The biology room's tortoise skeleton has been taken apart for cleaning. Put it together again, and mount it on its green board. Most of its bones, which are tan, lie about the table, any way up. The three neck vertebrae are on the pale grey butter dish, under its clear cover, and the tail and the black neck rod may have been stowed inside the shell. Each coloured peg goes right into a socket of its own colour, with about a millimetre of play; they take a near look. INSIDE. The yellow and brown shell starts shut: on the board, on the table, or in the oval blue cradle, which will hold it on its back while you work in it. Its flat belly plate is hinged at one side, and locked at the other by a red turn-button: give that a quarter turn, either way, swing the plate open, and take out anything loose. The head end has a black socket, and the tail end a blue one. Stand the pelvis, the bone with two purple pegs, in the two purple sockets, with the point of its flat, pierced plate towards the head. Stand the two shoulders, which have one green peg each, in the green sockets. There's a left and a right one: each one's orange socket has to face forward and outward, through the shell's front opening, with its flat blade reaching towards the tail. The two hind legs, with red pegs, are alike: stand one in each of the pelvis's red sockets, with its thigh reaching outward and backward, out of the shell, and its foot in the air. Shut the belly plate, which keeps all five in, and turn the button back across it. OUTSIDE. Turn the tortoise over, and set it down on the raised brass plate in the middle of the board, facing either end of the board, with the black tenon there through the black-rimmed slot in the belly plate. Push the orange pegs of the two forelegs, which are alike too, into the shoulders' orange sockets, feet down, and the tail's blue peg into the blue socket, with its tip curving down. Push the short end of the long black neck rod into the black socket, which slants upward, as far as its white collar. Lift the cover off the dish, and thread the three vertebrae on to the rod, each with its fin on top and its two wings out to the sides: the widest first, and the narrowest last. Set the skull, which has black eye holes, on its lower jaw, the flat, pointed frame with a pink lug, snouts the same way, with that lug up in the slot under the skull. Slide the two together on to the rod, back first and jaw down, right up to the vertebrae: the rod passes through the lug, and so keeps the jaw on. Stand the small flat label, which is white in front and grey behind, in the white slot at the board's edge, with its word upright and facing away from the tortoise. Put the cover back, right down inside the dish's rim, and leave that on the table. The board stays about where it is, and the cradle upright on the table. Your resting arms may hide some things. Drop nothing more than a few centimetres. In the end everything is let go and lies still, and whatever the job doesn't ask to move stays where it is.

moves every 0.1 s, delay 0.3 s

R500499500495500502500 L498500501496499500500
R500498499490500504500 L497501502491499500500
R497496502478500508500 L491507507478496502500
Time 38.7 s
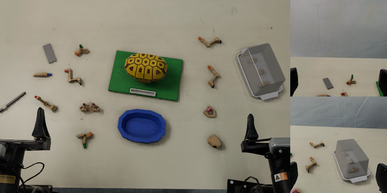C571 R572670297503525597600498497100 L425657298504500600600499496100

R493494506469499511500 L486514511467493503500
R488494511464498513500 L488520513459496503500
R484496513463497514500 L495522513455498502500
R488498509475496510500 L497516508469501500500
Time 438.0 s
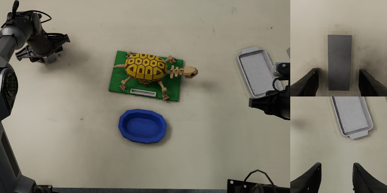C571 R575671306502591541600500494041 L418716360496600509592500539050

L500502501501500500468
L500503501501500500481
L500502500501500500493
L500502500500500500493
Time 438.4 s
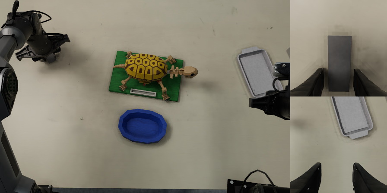C571 R575671306502591541600500494041 L418716361496599509592500540031

L500502500500500500493
L500502500
L500502500
hold
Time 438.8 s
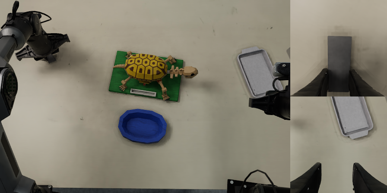C571 R575671306502591541600500494041 L418716361496599510592499540025

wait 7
R495500501499503504508 L500493499
R490501502499505508508 L500485499
R477501506497510518505 L511476502502503498490
R466500509495515527500 L523466505503506496490
R457495512494520534515 L544459511508512492490
R453491515493522538515 L563454515511517490490
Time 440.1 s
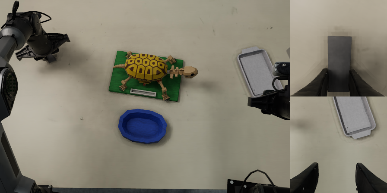C571 R573671307499591540600505491048 L418716361496599511592499540025

R453486517492523539508 L575453514513520488490
R454482520491522540500 L578452513514520487490
R457477522490522540515 L578450511516520487490
R459473524489521540515 L577448510517519486490
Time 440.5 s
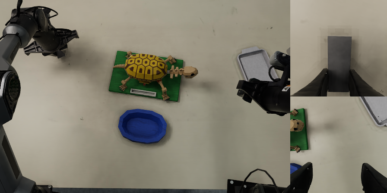C571 R560672311474590536588537470063 L431710362505599515595491529025

R463468526489521540508 L576446505517519486490
R466465528489520540500 L575445501517519486490
R471462531488520540516 L574442497517519486490
R475460532488519541516 L574441494517519486490
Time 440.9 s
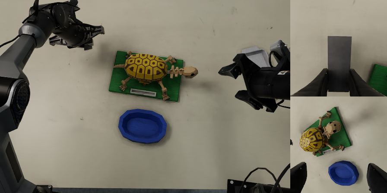C571 R546666318447576537554564445077 L455701364523594524597475507025

R481458533488518540509 L573439489517518486490
R485457534489517540500 L572437486517518486490
R482468532492512531500 L569434482517517485490
R477479529495508523500 L567433478517517485490
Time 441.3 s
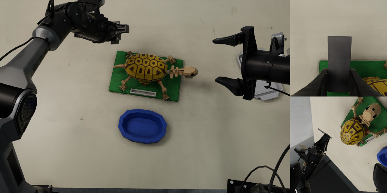C571 R538656329429555544509569428093 L477689363541586530591462485025

R476490522497503513500 L564432474517517484490
R478495516499501506500 L563430471517516484490
R486495509 L555434471516514485490
R492495504 L548437471515513486490
